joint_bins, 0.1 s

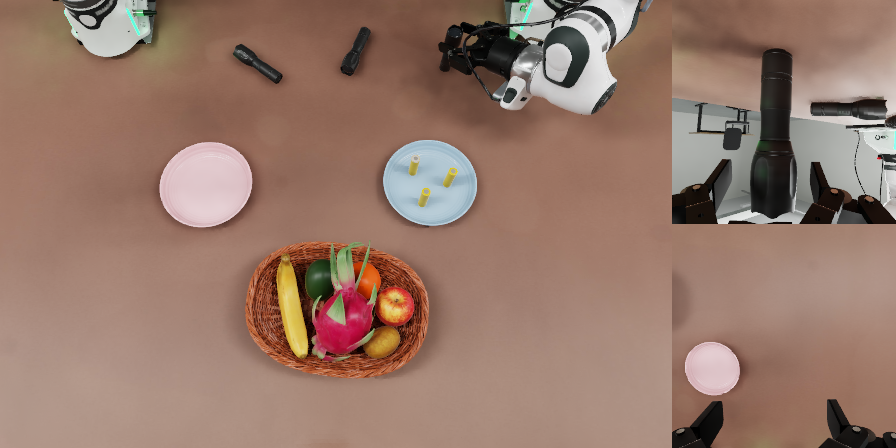R joints 2 -1 -4 -84 1 80 0, 523 -537 515, -3 0 -100, -3 -100 0, 89. L joints -15 10 -3 -163 -60 107 -9, 94 274 103, -66 -67 -34, 71 -70 1, 69. Camera 856 33 1050, -33 -2 -94, 0 100 -2

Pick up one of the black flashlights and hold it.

128 128 128 128 128 128 128 254 128 128 128 128 128 128 128 199
